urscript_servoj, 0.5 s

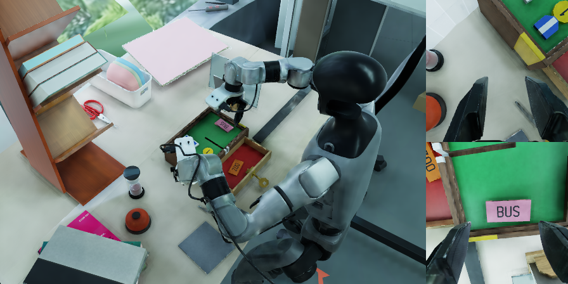R joints -92 -29 68 34 14 52 78, 351 -55 105, 1 21 -98, 98 -17 -2, 69. L joints -44 69 -17 -13 -43 73 -38, 319 187 106, 42 -36 -83, -68 -74 -3, 37. Camera -129 679 1012, 38 -52 -76, -81 -59 0
servoj([-1.6014, -0.5141, 1.1934, 0.5979, 0.2377, 0.9059, 1.3561]) # right
rq_move(45) # right
servoj([-0.7707, 1.2040, -0.3006, -0.2307, -0.7475, 1.2819, -0.6548]) # left
rq_move(144) # left

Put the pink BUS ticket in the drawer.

servoj([-1.6343, -0.4625, 1.2302, 0.6867, 0.2095, 0.8738, 1.3787]) # right
rq_move(44) # right
servoj([-0.1753, 1.2553, 0.2914, -0.2851, -0.9827, 0.9171, -0.5688]) # left
rq_move(143) # left
